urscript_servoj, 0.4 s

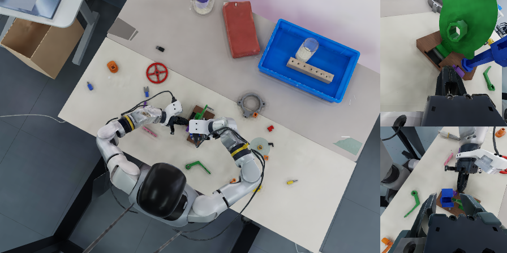R joints -81 -49 76 5 42 14 64, 255 3 120, -25 59 -77, 92 40 1, 45. L joints -39 53 -50 6 -66 28 -28, 294 50 35, 28 -79 -55, -74 -55 40, 0. Camera 49 -72 1468, 16 7 -98, 40 -91 0
servoj([-1.4216, -0.8472, 1.3220, 0.0828, 0.7299, 0.2401, 1.1187]) # right
rq_move(114) # right
servoj([-0.6886, 0.9198, -0.8644, 0.1003, -1.1603, 0.4870, -0.4942]) # left
rq_move(255) # left

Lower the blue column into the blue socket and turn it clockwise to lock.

servoj([-1.3829, -0.8204, 1.3345, 0.0837, 0.7058, 0.2108, 1.0824]) # right
rq_move(113) # right
servoj([-0.6968, 0.9171, -0.8767, 0.0964, -1.1658, 0.5212, -0.4789]) # left
